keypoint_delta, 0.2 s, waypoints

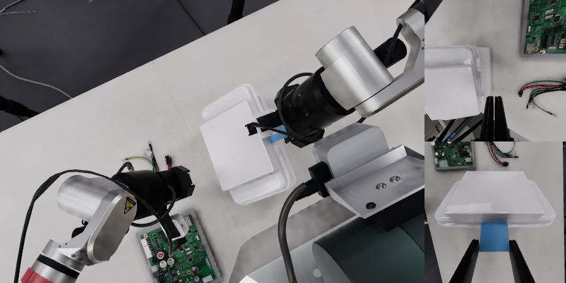R 155 705 171, -24 97 -8, -34 -1 94, 48. L -65 769 53, 49 85 18, -80 53 -28, 0. Camera 933, 0 98 19, 100 0 0

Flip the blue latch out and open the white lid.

R516517505493498503497499492 L505508507496502499504497502
